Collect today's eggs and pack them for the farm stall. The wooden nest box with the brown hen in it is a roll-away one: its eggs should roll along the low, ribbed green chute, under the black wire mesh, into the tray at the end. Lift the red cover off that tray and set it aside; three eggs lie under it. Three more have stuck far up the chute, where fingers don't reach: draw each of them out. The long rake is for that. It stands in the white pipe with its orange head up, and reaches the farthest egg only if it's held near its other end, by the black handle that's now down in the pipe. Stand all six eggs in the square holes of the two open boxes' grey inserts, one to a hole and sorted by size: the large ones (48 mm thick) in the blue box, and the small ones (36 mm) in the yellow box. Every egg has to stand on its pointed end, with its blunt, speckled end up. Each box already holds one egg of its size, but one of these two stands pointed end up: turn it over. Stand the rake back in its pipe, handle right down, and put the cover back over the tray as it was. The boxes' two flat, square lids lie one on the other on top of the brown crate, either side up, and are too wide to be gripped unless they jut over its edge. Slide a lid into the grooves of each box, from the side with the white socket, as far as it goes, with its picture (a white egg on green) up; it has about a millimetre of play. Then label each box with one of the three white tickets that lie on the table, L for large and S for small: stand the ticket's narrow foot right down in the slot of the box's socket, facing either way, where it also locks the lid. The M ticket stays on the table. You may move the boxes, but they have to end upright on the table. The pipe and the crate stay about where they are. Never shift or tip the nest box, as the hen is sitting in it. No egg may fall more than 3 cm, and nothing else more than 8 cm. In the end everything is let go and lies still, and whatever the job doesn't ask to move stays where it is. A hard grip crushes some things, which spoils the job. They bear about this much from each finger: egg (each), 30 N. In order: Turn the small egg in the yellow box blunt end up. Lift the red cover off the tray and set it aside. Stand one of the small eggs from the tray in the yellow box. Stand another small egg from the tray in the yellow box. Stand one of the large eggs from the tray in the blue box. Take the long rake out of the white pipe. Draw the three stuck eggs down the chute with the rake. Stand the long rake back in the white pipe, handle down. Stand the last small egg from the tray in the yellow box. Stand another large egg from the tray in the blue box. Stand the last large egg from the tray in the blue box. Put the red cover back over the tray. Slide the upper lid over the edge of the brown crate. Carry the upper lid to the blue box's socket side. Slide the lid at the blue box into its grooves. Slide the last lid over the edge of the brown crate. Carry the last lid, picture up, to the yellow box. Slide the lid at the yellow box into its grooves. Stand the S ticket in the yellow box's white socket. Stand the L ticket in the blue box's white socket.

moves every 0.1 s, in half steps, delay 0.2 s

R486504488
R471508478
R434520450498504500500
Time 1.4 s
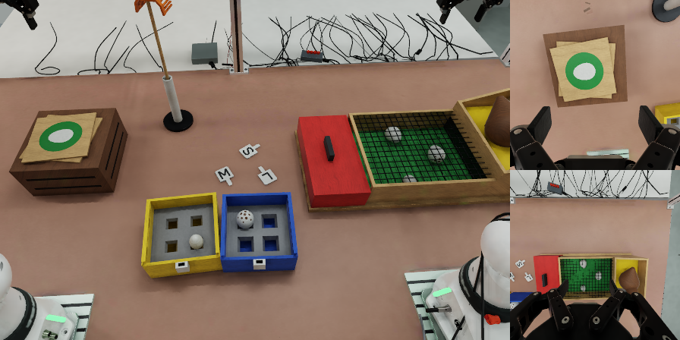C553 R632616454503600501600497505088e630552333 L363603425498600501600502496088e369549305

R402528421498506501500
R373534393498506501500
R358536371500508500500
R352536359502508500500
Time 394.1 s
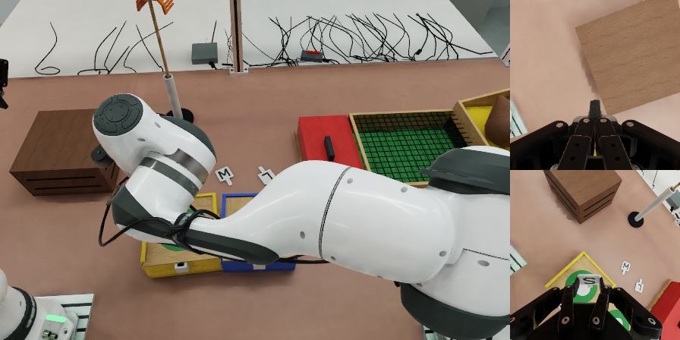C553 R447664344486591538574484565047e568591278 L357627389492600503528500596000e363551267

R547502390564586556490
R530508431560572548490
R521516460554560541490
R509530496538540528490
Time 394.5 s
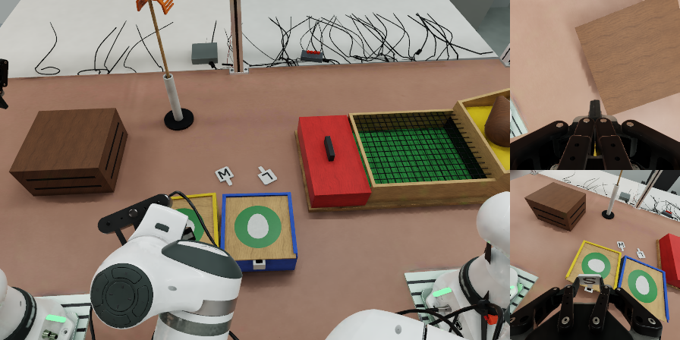C553 R454667321487577562595491531047e578599255 L357627389492600503528500596000e363551267

R504538517524526519490
R503540530514516512490
R505538530506512510490
R505530522500508508490
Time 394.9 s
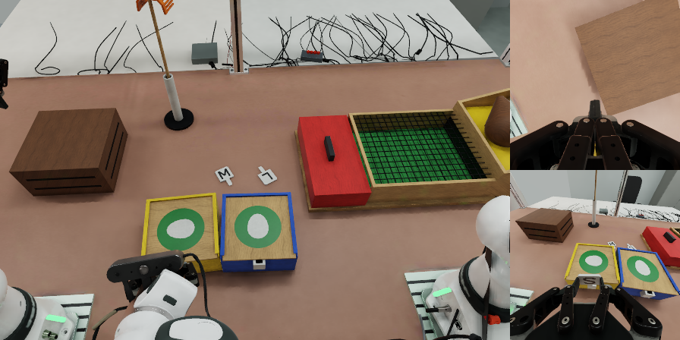C553 R455675317490564576599496516047e579614247 L357627389492600503528500596000e363551267

R504524516498506508490
R503510511498506508490
R501502511498506510490
R501498511498504510490
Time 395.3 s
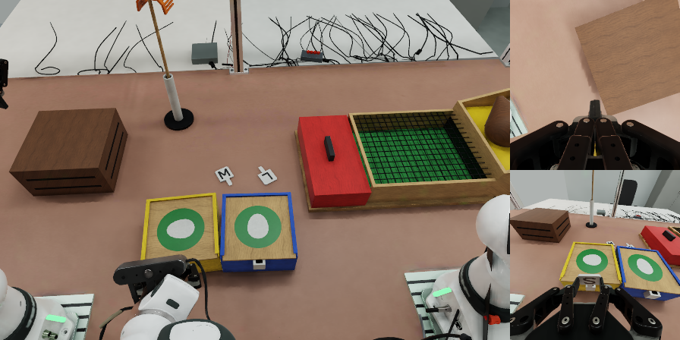C553 R455680319492563577599495514047e578618247 L357627389492600503528500596000e363551267

R503496511498504510490
R503496511498504510490
R503496511498504510490
R503496511498504508490
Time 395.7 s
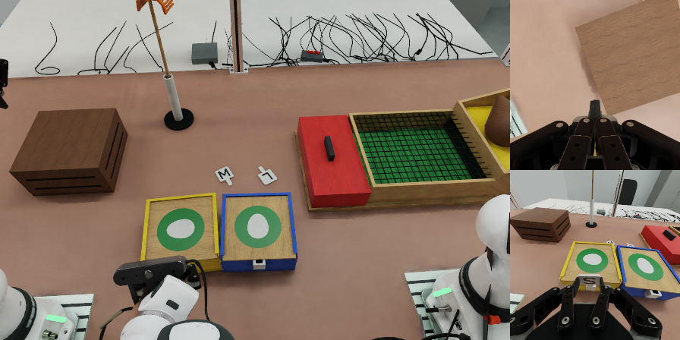C553 R455681319492564577599497514047e578618247 L357627389492600503528500596000e363551267

R505494512500502506490
R506494510
R507496506
R508498500
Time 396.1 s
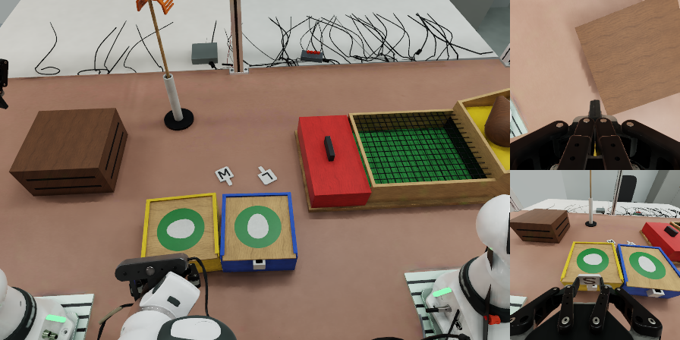C553 R454680320491564576599500512047e578618247 L357627389492600503528500596000e363551267

R507500496
R505500495
hold
hold
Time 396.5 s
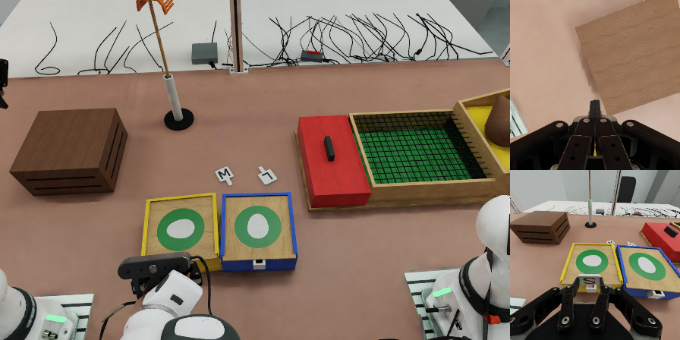C553 R455680320490564577599500513047e579619246 L357627389492600503528500596000e363551267

hold
hold
hold
hold
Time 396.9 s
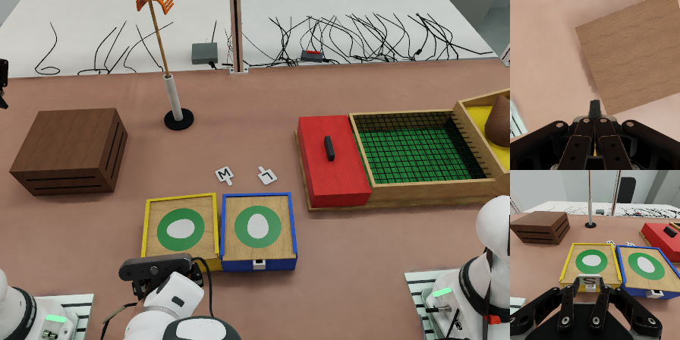C553 R456680320490563577599500512047e579619246 L357627389492600503528500596000e363551267

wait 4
R498504501
R498506501
R497510503498500500490
R497514503
R497514503497500497490
R498516501
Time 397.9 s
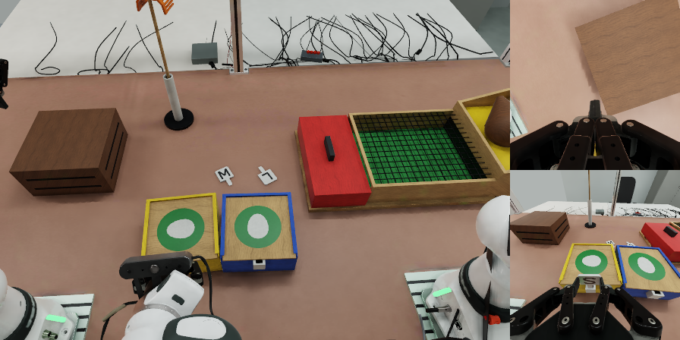C553 R455680321491564577599500512047e579619246 L357627389492600503528500596000e363551267

R498512500
R497510495
R496506493
R496506493
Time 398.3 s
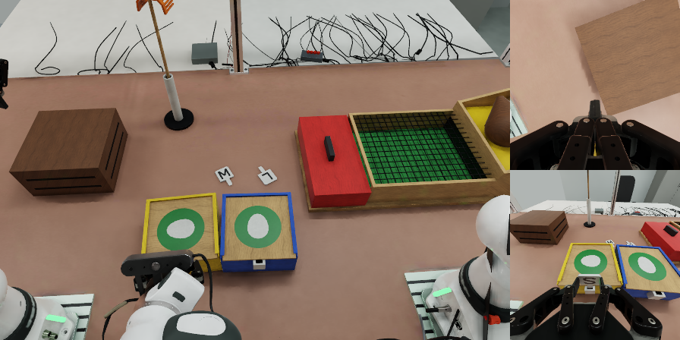C553 R456681322491564576599500511047e578619247 L357627389492600503528500596000e363551267

R495506495
R495506495
R496508501
R495506505
R496506509
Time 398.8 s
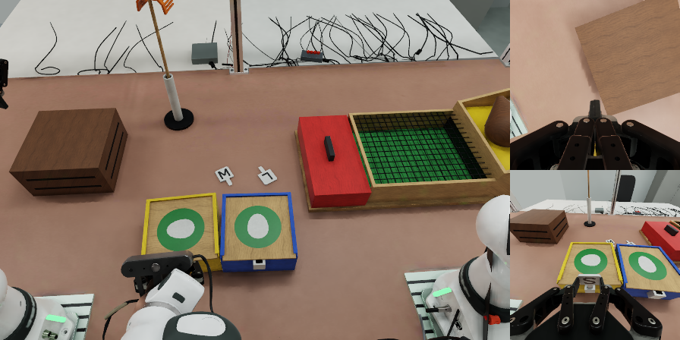C553 R456682321491564576599499512047e578619247 L357627389492600503528500596000e363551267

R497506512
R498506510
R499504506
R499504504e497490503
